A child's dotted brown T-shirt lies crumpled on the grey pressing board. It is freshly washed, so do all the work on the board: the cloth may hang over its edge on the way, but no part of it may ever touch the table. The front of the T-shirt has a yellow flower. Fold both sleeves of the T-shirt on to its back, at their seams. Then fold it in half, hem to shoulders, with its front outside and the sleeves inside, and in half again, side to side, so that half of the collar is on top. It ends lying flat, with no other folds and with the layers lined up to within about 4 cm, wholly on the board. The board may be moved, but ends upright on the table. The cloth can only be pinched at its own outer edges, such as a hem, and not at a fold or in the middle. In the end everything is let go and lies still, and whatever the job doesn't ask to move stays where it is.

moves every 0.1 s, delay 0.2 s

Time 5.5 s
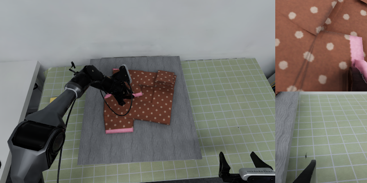C560 R584650275504539592600496498101 L495663339565576507525487404012

L498501498
L498501499
hold
hold
hold
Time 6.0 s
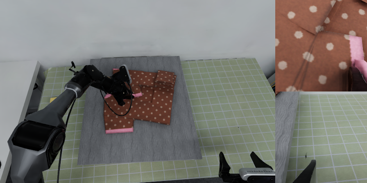C560 R584650275504539592600496498101 L495663338564576506524487404012

L501498495501492502490
L502495491502485505490
L503493489504479506490
L504490490506477506490
L503489492508476505490
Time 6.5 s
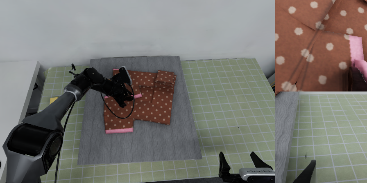C560 R584650275504539592600496498101 L495662335561578510533486407012

L502487495509475504490
L503486495508475502490
L504485495508475500490
L505485495507475497490
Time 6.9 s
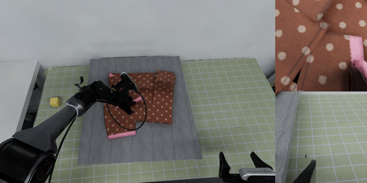C560 R584650275504539592600496498101 L496662330550583527555494417012

L506484496506476495490
L506484496505477492490
L507484496504477490490
L508484497503478488490
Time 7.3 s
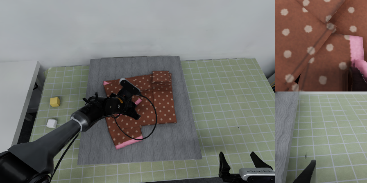C560 R584650275504539592600496498101 L497662326539583540575497433012

L509484496502479487490
L510484496501479487490
L511484495499479486490
L511484495499480487490
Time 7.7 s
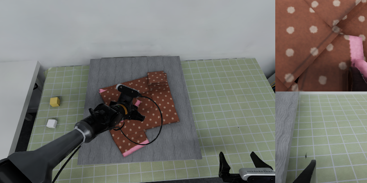C560 R584650275504539592600496498101 L497662323533581548588491454012

L512484495499480487490
L512485494499480489490
L511485494499479490490
L511485494500479490490
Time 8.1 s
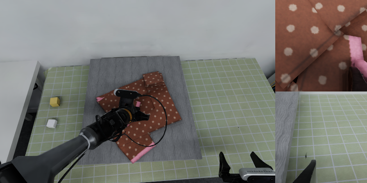C560 R584650275504539592600496498101 L499662321528580553595482476012

L512485495501478490490
L513486496501479490490
L513487496501479491490
L511488498501486492490
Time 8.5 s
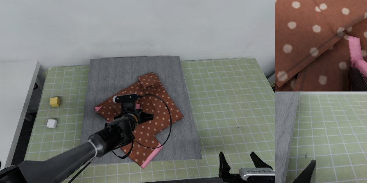C560 R584650275504539592600496498101 L501661318519579558597476500012

L511489498501487493490
L511489497501486493490
L511489498501489493490
L512489497500488493490
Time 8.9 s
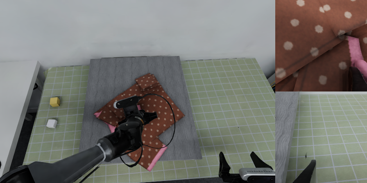C560 R584650275504539592600496498101 L503661317512579561594472518012

L513490497500488494490
L512490497500490495490
L510491498500494495490
L508491499500498495490
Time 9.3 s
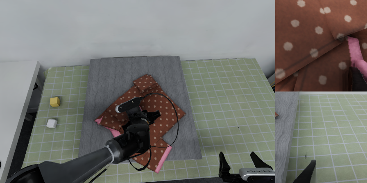C560 R584650275504539592600496498101 L505660316505578562590470531012

L507491499500500495490
L508492499500500495490
L508491499500501495490
L507492500500501496490
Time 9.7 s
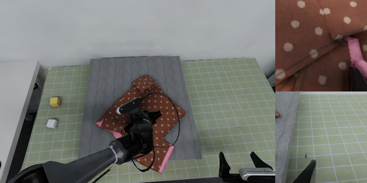C560 R584650275504539592600496498101 L505660315503578562589470534012

L506493500500501497490
L504494500
L502495500
L501497500
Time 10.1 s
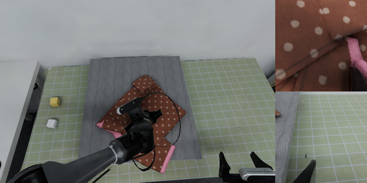C560 R584650275504539592600496498101 L506659315504579561588468536012

hold
hold
hold
hold
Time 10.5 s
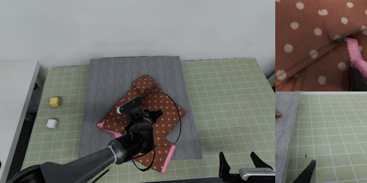C560 R584650275504539592600496498101 L506658315505579562588467535012

L500500498497506495490
L499500496493511491490
L497500495490515487490
L494502495489515487490
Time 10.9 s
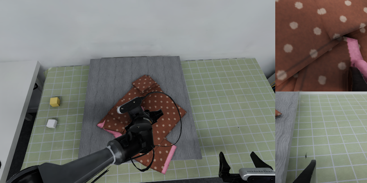C560 R584650275504539592600496498101 L507657314509579560588465532012

L494502494495516486490
L495502492501516486490
L494500493509516489490
L493498494514516493490
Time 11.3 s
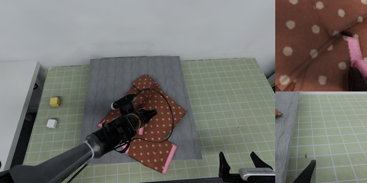C560 R584650275504539592600496498101 L506657312532581549586454521012

L492496495515514498490
L491495497515511501490
L490494498511509503490
L490493498509508505490
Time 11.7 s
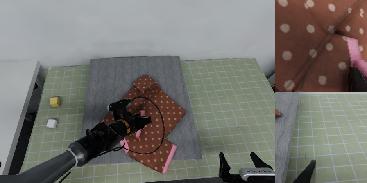C560 R584650275504539592600496498101 L505656309547572551584446498012

L488489501505510508490
L486486503502510509490
L482478507498510507490
L480470510495509504490
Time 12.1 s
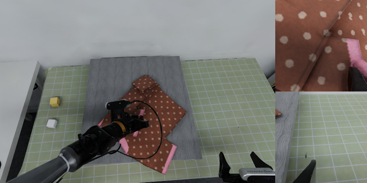C560 R584650275504539592600496498101 L503652309549570552586452484012

L475462517492509497490
L472457521490509491490
L468459526491510486490
L467463530493511483490
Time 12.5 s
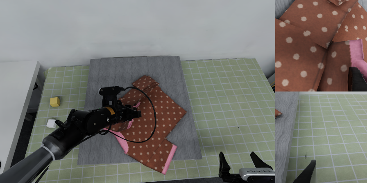C560 R584650275504539592600496498101 L496641314552573544585452478012

L469476530496511484490
L471485529498509487490
L474490526500507489490
L473495527501505492490
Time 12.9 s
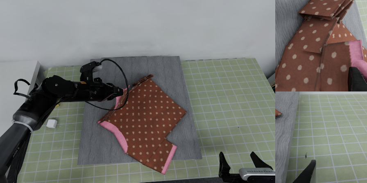C560 R584650275504539592600496498101 L484627326569563535572436472012

L472500528501504493490
L472502528501503495490
L472509528501503497490
L472514528501502499490
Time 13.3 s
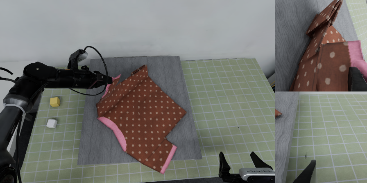C560 R584650275504539592600496498101 L475626335574558534567433468012

L474516526
L481513517500501500490
L485514513
L487515510499501501490
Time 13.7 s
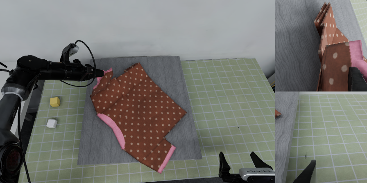C560 R584650275504539592600496498101 L466629345575557535566434466012

L488516510
L489516508498501501490
L490515506
L490513505498501501490
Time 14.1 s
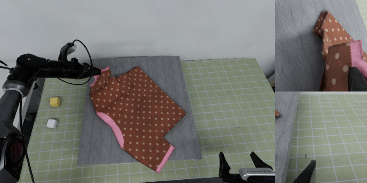C560 R584650275504539592600496498101 L463632348574557535567435465012

L491512504
L491511504499501501490
L492511503
L492511503499501501490
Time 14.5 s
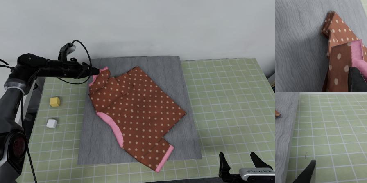C560 R584650275504539592600496498101 L461635350574558535568435465012

L494509501
L495508500
L496506499
L496506499
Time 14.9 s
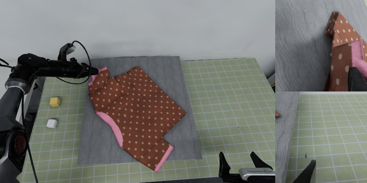C560 R584650275504539592600496498101 L460636351573559535568436464012

L496506499
L496506499
L497505499
L498503499
hold
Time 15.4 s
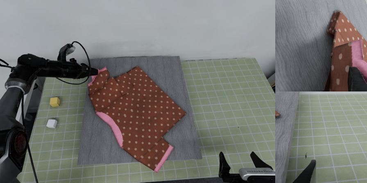C560 R584650275504539592600496498101 L459637351573559534568436464012

hold
hold
hold
L498507500501494504490
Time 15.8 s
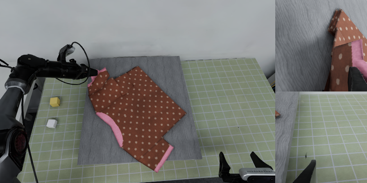C560 R584650275504539592600496498101 L459638351573559534568436465012

L495515500502488508490
L493519498503484511490
L492517498504481513490
L492512493504481511490
L490508489503480510490
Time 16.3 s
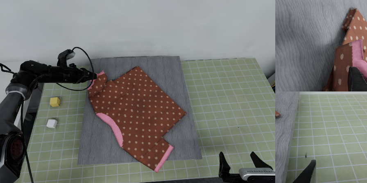C560 R584650275504539592600496498101 L456644350562565543578443474012

L488504485502478507490
L488502482502477505490
L489500481502479503490
L491499483502481502490
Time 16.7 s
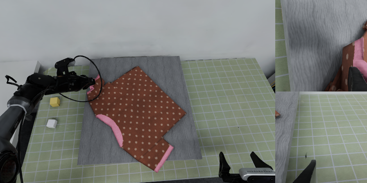C560 R584650275504539592600496498101 L454646345547569554586451488012

L492498486502484501490
L495498491502489500490
L496498493502491500490
L497498493502492500490
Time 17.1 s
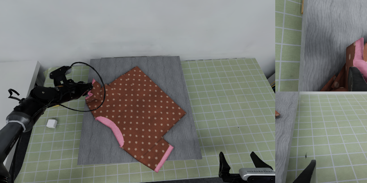C560 R584650275504539592600496498101 L451647340534570563588453504012

L497497492503492499490
L496497491503492499490
L496497491503491499490
L497497493502492499490
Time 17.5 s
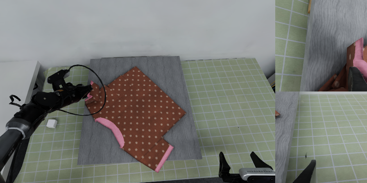C560 R584650275504539592600496498101 L450647337530569566588453510012

L498497496502494499490
L499497498501496500490
L499497499
L500497499
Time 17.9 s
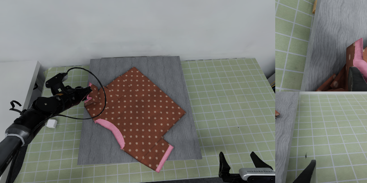C560 R584650275504539592600496498101 L449647336526568568586452515012

L500497500
L500497500
hold
hold
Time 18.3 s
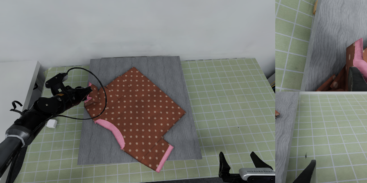C560 R584650275504539592600496498101 L449646335525568569587452516012

hold
hold
hold
R480498502493489502492
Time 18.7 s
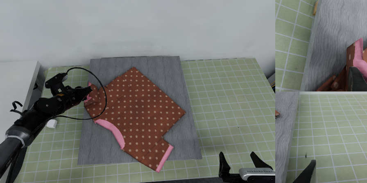C560 R584650275504539592600496498101 L449646335525568569586452516012

R461497503486479504492
R446494503481472504488
R441494503479470503492
R440495502479472500488
R439495501479473498491
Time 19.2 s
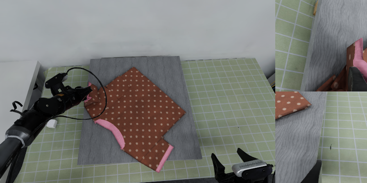C560 R572649276482552583598501521088 L449646335525568569586452516012

R440495501481477496488
R442495502482480494491
R442496502484482492488
R442496502485483492491
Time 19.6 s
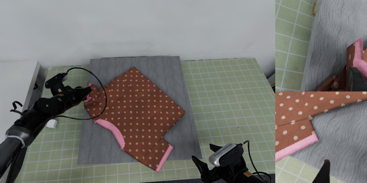C560 R549646276459572556585508552071 L449646335524568569586452516012

R441496501486484492488
R441496501487486493492
R441497500488486493488
R441498499489486493491
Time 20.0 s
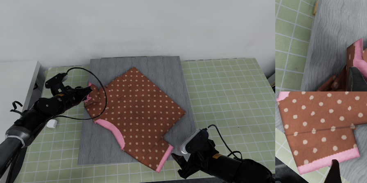C560 R532645278457582538576510564058 L449646335525568569586452516012

R441497499491487494488
R442497499491487494491
R445500499491487494488
R448503499491487495492
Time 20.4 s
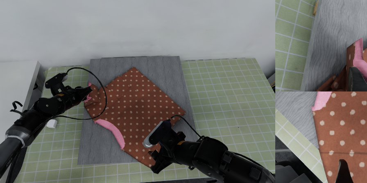C560 R512644279459588522566512574043 L449646335525568569586452516012

R458515498489488492493
R467525497487489489500
R482521496490492491500
R493512496494495495500
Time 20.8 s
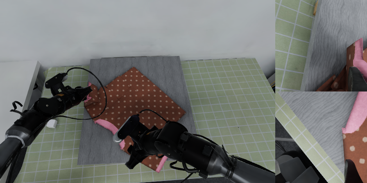C560 R495646280463593508557516580032 L449646335525568569586452516012

R499502496498498498500
R500499498
R500499498
hold
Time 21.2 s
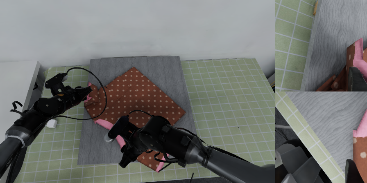C560 R492650279468595501555518582031 L449646335525568569586452516012

hold
hold
hold
hold
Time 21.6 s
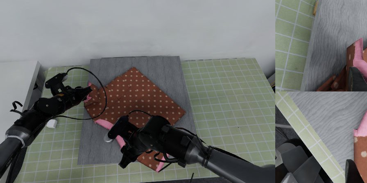C560 R492650279469595500554518582031 L449646335525568569586452516012

hold
R499510497
R499518494499499500500
R498523493
R498518495
R498515498
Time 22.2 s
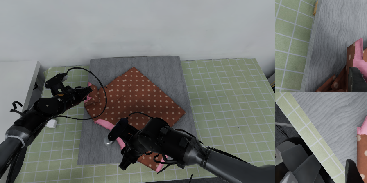C560 R492652277470595499554518582031 L449646335524568569586452516012

R498513500
R498513500
R499510500
R499509500
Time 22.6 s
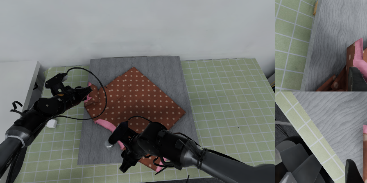C560 R492657276470595498554518582031 L449646335524568569586452516012

R499510500501500502500
R499511501
R499512501
R499509501
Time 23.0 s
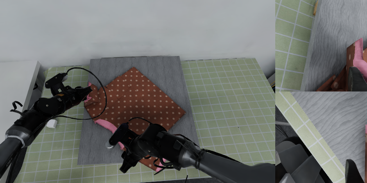C560 R492660276469595499554519582031 L449646335524568569586452516012

R499506501
R499504501
R500503501
R500503501
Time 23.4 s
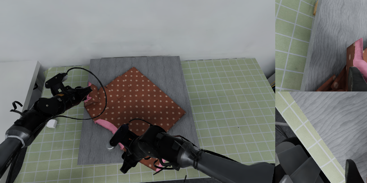C560 R492662276469595499554519582031 L449646335524568569586452516012

R500502500
R501502500
R501502500
R501502500
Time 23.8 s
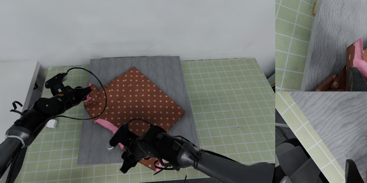C560 R491662276468595499553519583031 L449646335524568569586452516012

R501502500
R501502500500500499469
R501502499500500499469
R500501499500501499483
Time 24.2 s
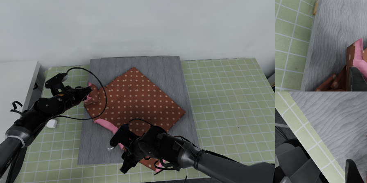C560 R491662276468595500553519583024 L449646335524568569586452516012

R501500500500501499489
R501500500500500499489
R500500500500500500489
hold
